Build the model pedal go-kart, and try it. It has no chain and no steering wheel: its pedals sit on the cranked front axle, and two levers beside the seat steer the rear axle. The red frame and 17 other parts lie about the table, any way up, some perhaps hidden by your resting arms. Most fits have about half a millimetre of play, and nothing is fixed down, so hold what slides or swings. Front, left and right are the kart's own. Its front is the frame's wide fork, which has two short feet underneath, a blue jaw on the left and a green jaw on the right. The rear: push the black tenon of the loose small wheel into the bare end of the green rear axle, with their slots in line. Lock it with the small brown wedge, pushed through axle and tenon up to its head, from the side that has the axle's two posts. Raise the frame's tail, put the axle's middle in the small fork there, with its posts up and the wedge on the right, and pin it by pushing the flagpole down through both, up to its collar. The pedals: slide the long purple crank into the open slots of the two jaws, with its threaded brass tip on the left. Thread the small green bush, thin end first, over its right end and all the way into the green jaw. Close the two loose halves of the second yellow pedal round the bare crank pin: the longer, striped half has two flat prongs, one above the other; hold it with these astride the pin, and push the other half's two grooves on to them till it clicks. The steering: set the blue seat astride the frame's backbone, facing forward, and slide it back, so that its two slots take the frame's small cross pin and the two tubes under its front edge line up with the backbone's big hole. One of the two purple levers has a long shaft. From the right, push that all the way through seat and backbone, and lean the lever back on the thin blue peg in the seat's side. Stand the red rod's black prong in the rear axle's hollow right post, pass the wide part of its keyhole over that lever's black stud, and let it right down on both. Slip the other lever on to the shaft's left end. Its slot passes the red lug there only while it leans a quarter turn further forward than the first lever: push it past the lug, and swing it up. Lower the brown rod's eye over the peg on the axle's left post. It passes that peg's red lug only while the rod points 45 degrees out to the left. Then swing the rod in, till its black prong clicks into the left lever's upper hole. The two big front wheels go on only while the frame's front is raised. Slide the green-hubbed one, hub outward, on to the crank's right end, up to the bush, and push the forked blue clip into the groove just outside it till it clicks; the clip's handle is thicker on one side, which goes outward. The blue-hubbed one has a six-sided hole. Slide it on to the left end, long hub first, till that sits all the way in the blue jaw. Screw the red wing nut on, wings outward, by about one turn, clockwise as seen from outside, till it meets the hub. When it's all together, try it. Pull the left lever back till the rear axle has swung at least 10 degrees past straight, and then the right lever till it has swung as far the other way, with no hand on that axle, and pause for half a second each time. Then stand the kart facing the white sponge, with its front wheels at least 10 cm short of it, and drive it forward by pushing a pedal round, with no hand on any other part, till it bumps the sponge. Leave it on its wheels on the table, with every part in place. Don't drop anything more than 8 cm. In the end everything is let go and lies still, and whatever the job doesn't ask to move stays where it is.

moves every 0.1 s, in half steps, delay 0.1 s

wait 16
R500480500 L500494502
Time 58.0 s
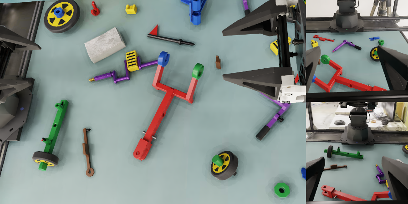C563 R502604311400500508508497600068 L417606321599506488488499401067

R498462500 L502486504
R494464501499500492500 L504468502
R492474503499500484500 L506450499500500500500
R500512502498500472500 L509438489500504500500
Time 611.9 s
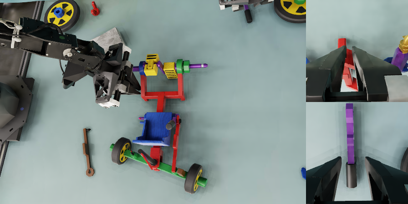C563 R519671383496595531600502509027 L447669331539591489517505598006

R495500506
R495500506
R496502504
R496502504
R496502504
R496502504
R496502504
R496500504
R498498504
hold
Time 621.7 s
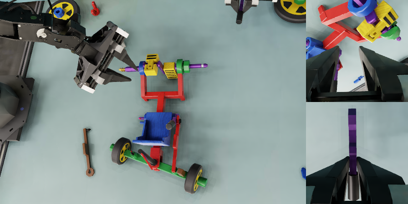C563 R513666375493599509596509475007 L450649333550586490567469567024

R459478463469530513494 L525448516525534482506
R455476462469530513494 L523446516525532482500
R452474460467528515494 L523446514525532482500
R448470458465526515494 L523444514527534484500
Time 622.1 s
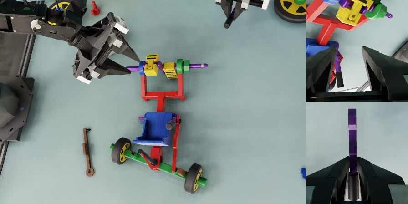C563 R507662369485599493589510456007 L453642334554583490577455545030

R446466458465524515494 L521444516527534484500
R446460458465522513494 L519444514529534483500
R442456457463520515494 L519442514529532481500
R442450457461520515494 L519440514529532481500
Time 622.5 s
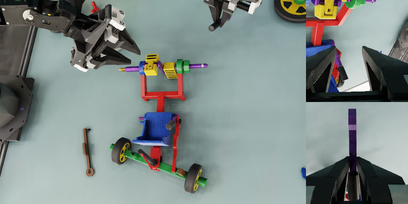C563 R499656361475594475581506441007 L455635335559580491580443519030

R440448455461518515494 L519440516529532481500
R442442457461514515494 L517442517529530483500
R442438457461512517494 L515440515529530483500
R457456468473508512494 L511454511521520488500
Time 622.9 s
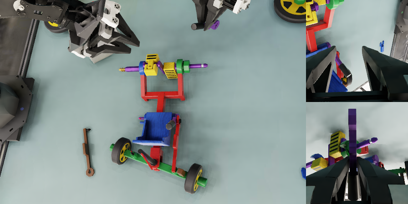C563 R491647355463583459573499432007 L457627336563577491577436492030

R459452469473506512494 L511454513521518488500
R455442466469506515494 L513450513525522486500
R461452471475504512494 L511456513521518486500
R461446471473502512494 L509454515521518488500
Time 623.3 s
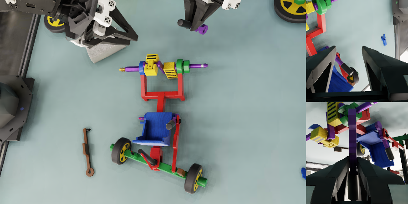C563 R485639350454572448570493429007 L458622337566575492571434474030

R459436467467502515494 L511448513525522486500
R465444471473500512494 L511454513521518488500
R467440471473500514494 L509454513521518486500
R465430471469500517494 L509452513525520486500
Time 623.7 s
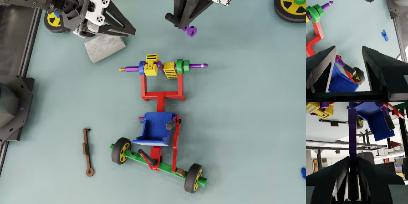C563 R480630346448560439569486429007 L459617337569572492563436457030

R470438475473498514494 L509452513521516488500
R472434474471496515494 L509448511523518486500
R472422472467496517494 L507444513529522485500
R478438478475496514494 L507452513523516488500
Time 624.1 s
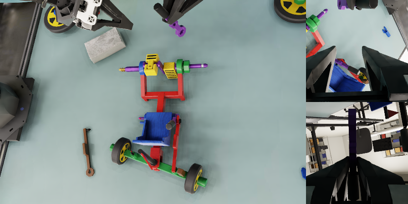C563 R477619343444545430570481431007 L459612338571570493553439441030

R482444479479494512494 L505450512525518488500
R482442481477494512494 L505444514531522485500
R484444481479494512494 L505434516535526483500
R487452485483494512494 L505434516535526483500
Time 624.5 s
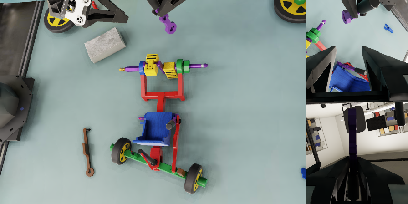C563 R475610341442532425572477435007 L459606339574567494541448425030

R491470487489494507494 L503436514537524483500
R491482491494496504494 L503434514537524483500
R491490491 L503434512535524485500
R491490493 L501440512533520485500
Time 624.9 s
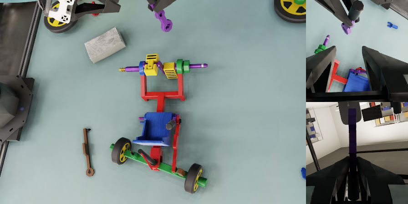C563 R474606340442526423574476437007 L459598340578563495523463410030

R491492493 L501454512523512488500
R493492491 L509460509521510488500
R493492493 L515464511521512490500
R493492491 L513470509515508491500
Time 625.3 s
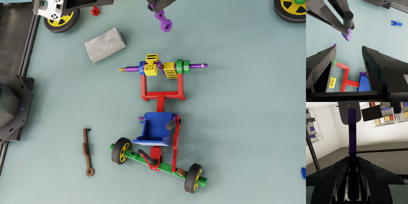C563 R474606340443526423574476437007 L459593340580560496513476404030

R493492493 L515484507507504493500
R493492491 L519494508
R493492491 L523496508
R493492491 L523496508
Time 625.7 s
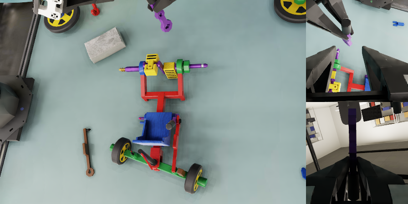C563 R474606340443526423574476437007 L461592341581558496509480402030

R493492491 L519496506
R493492491 L514492505
R494494495 L510488503
R496496498 L510488503
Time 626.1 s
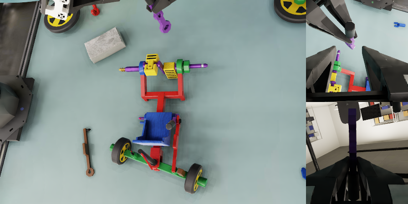C563 R473605339443525422575476438007 L463593341581558496509480402030

L510486503
L508488503
L508486503
L508486503
L508486503
L508488501
L508488501
L506490501
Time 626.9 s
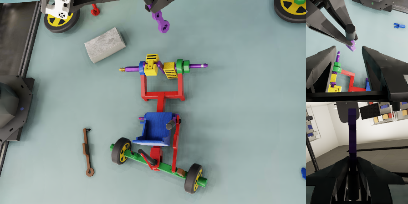C563 R473605339443525422575476438007 L463592341581558496509480402030

L504492504
L504492504
L506492501
L506492501
L506492501
L504494502
L504494502
L504494502
L504494502
L504494502
L502494502
L502494502
L502496502
L502496502
L502496502
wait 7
L508506499
L518510496500500504500
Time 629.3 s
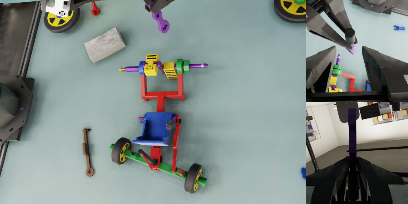C563 R473605339443525422575476438007 L464591341582557496509481402030

L516508495
L514508495
L513506493
L515508491498500502500
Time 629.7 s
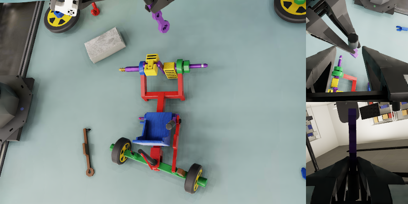C563 R473605339443525422575476438007 L467593342581558497510482402030

L515506491
L513508491
L511508491
L511506491
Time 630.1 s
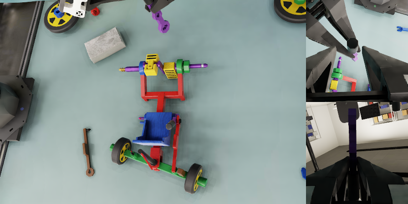C563 R473605339443525422575476438007 L469594342581559497510481402030

L507504493
L503500494
L501498492
L501498492
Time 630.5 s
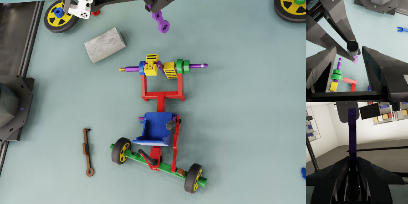C563 R473605339443525422575476438007 L470595342581559497510481402030

L501500492
L499498492
L499498494
L499498494
L499500492
L499500492
L499500494
L500498496
L500498496
L500498496
L500498496
L500498496
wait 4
L502502498
L506504497
L508506499
L510508501
L510508501
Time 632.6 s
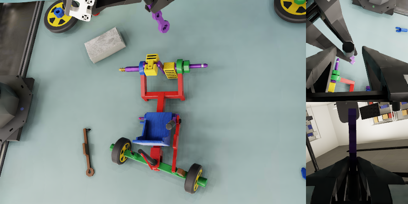C563 R473605339443525422575476438007 L471596341581559497510481402030

L510508503
L510508501
L510506501
L508504499
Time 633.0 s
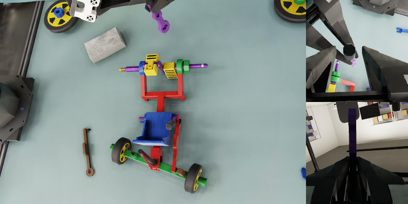C563 R473605339443525422575476438007 L472597341581559497510481402030

L504504502
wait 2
L502502502
L502504502
L502504502
hold
L502502502500500502475
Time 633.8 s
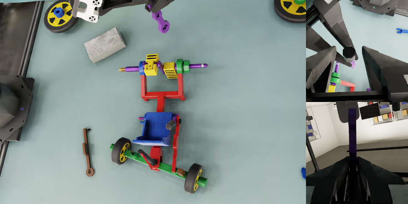C563 R473605339443525422575476438007 L473597341581559497510481402030

L502502502500500502475
L500500500500500500486
L500502500500500500493
L500500502500500500493
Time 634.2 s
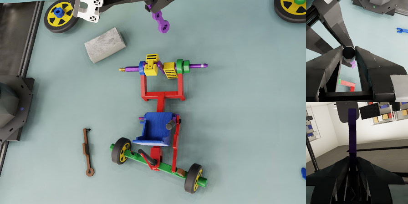C563 R473605339443525421575476438007 L473597341581559497510481402013

L500502500500500500493
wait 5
R500500500500500500514
R500500500500500500513
R500498500500500500510
hold
hold
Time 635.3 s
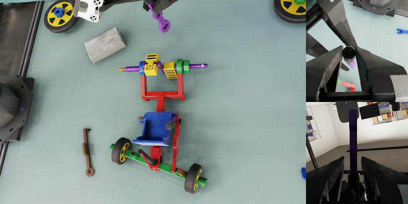C563 R473605339443525421575476438019 L473597341581559497510481402013

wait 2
R504498502 L498504502
R506496505
R507496511
R509494513
R512492519
R514494525 L498504500
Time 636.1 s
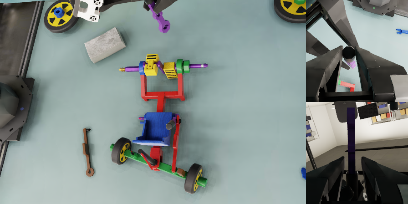C563 R474604339444524421576476439019 L473597341581558497510481402013

R514494527 L498504500
R514496527
R514496525
R514496523
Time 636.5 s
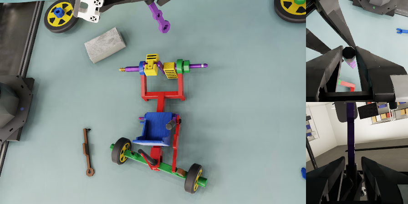C563 R476603341444524421576476439019 L473597341581559497510481402013

R512498521
R508500517
R505500514
R503502512
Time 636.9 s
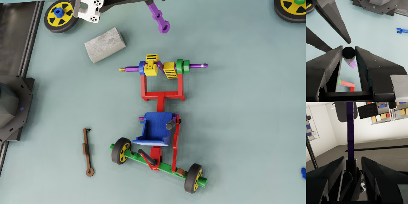C563 R477602343444524421576476439019 L473597341581559497510481402013

R503500512
R505500510
R503500512
R505500512
R505500512
R505502510
R503502510
R505502510
R505502510
R505500510
R513492515 L486490501
R524486524502498500500 L472482502
R539482505514492499500 L462506501491498507490
R549482482526488496500 L458538502483496513490
